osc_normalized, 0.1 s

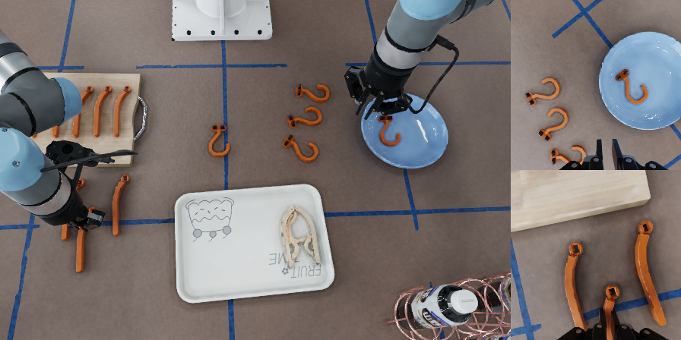R 600 -296 15, 0 0 -100, 26 96 0, 10. L 422 280 128, 0 0 -100, 62 78 0, 17. Camera 857 -12 814, -41 8 -91, 7 100 6

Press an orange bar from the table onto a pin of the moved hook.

[-0.010, 0.010, 0.063, 0.000, 0.000, -0.017, 1.00, 0.000, 0.000, 0.000, 0.000, 0.000, 0.000, 0.63]
